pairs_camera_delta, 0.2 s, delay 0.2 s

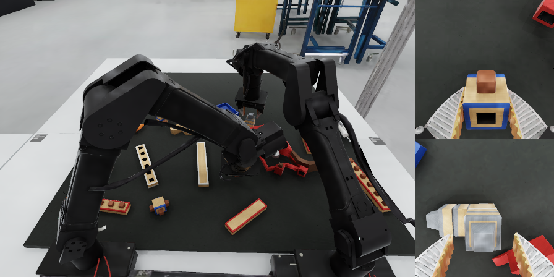R 160 -95 833, 13 60 79, 92 22 -31, 48. L 90 86 680, 4 26 96, 100 2 -5, 31. Camera 566, -1 -75 -66

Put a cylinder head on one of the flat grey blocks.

R: position x=+0 y=-2 z=-2 rotation rx=+0.3 ry=+0.1 rz=+0.3 grip=-1 | L: position x=+2 y=-5 z=+1 rotation rx=+1.3 ry=+0.0 rz=-0.6 grip=-31
